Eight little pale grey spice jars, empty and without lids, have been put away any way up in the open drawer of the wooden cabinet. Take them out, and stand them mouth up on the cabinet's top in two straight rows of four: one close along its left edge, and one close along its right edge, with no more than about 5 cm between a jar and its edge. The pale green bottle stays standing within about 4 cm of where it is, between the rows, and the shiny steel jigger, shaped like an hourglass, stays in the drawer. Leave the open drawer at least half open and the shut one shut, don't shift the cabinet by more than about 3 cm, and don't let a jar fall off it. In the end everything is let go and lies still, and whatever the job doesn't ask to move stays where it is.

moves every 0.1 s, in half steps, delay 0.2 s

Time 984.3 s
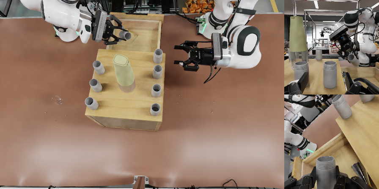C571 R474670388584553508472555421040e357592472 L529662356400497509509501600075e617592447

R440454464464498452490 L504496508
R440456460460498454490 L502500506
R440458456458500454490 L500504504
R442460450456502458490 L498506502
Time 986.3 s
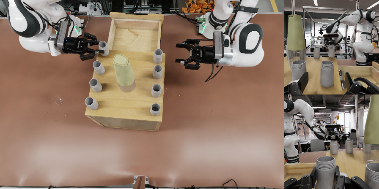C571 R451663367600505494494505400040e355591464 L531662357400499510510499599075e617592449

R488474490492506488490
R488476492492506488490
R488476492494506488490
R488476490494506490490
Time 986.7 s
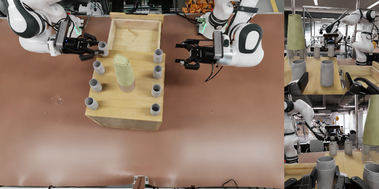C571 R451663366600504494494503400040e355591463 L530662357400500510510499600075e617592449

R488476490494506490490
R488476490494506490490
R488476490494506490490
R488476490494506490490
R490480494494504490490
R492486498496504492490
R496492502
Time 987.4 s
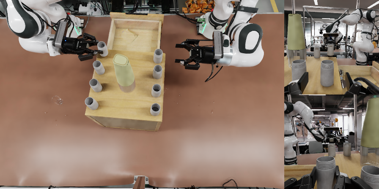C571 R450662365600502492492502400040e355591463 L531662357400500510510499600075e617592449

R498496504
R498496506
R498496506
R498496506
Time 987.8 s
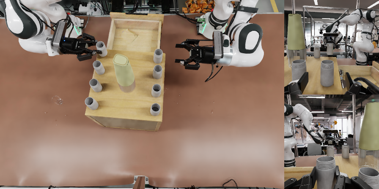C571 R450661364600500491491501400040e355591463 L531662357400500510510499600075e617592449

R498496504
R498496504
R498496504
R498496504
R498496504
R498496504
R498502504
R498508504500500502490
R498514504
R498520504
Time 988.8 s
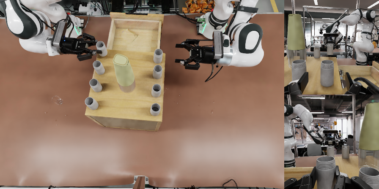C571 R450661365600499491491501400040e355591463 L531662357400500510510499600075e617592449

R498524502
R498526500
R498524498
R500524496
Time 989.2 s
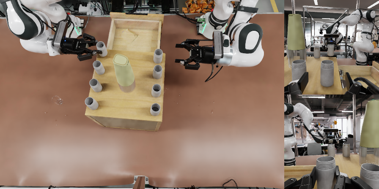C571 R449663366600500491491501400040e355591463 L531662357400500510510499600075e617592449

R500522494
R502522492
R502520490
R504518490
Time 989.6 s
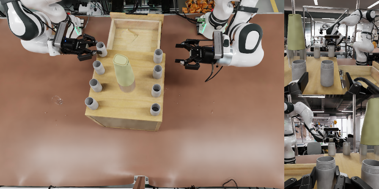C571 R448665367600500491491500400040e355591463 L531662357400500510510499600075e617592449

R504516490
R504514490
R504512490500498500536
R504512490500498498536
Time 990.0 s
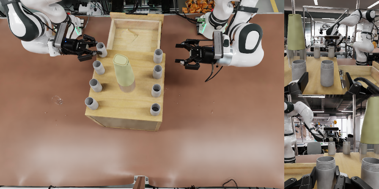C571 R448666367600500491491500400040e355591463 L531662357400500510510499600075e617592449

R504510490500498500536
R504510488502500500530
R504508490502500500518
R506506490500500500506
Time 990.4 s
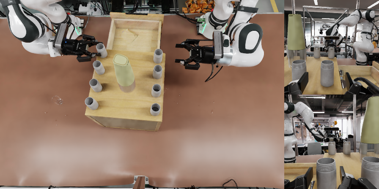C571 R448666367600499491491500400064e355591462 L530662357400500510510499600075e617592449

R506506490
R506506492
R506508492
R506508492
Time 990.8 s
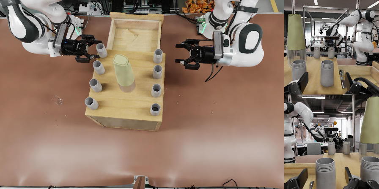C571 R448666366600499490490500400076e355591462 L530662357400500510510499600075e617592449

R506508492
R506508492
R506508492
R504502494
R504494496
R500480498498498500500
R494468502
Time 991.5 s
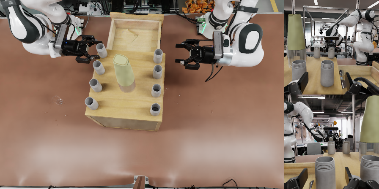C571 R448667366600499491491500400076e355591461 L530662357400500510510499600075e617592449

R486450508496496500500
R476438512
R466430508
R460428506
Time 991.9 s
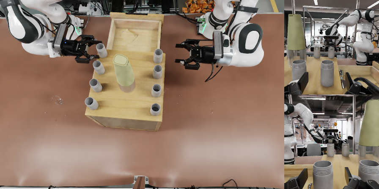C571 R448664365600497491491499400076e355591461 L530662357400500510510499600075e617592449

R464434490502496506500
R472442476504498506500
R482462482504496508500
R494476478506496508500
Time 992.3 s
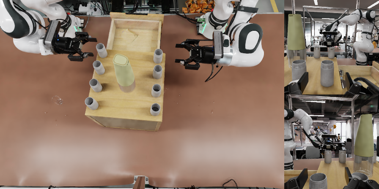C571 R444655362599495490490498401076e354591465 L530662357400500510510499600075e617592449

R504486478506494508500
R506494474506494508500
R512502474506494508500
R516506476506494510500
